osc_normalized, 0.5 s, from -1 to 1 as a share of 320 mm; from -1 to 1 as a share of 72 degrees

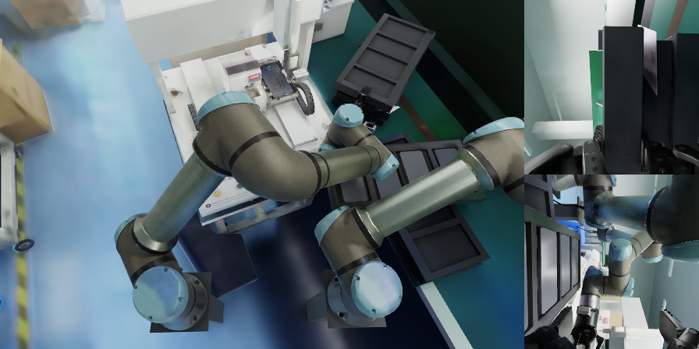R 393 -641 230, -5 100 0, 0 0 100, 88. L 655 -364 130, 84 -54 -9, -8 5 -100, 36. Camera -80 18 958, 46 -1 -89, -2 -100 0

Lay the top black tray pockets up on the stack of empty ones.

[0.000, 0.000, 0.000, 0.000, 0.000, 0.000, -1.00, -0.034, 0.029, -0.017, 0.008, 0.013, -0.001, -0.37]
